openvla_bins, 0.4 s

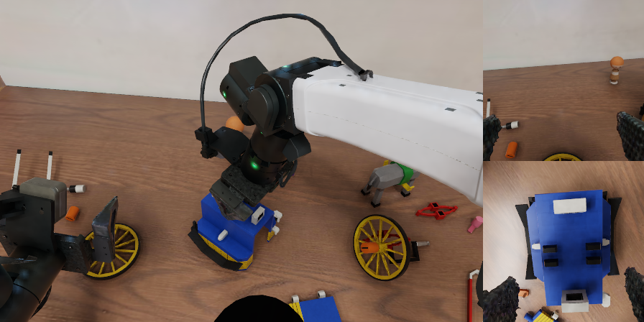R 5 60 537, -23 57 79, 61 -55 57, 82. L -237 60 463, 11 -61 79, 99 16 -1, 92. Camera 567, 3 -70 -71

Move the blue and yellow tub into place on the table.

122 139 142 128 128 128 229 128 128 128 128 128 128 253
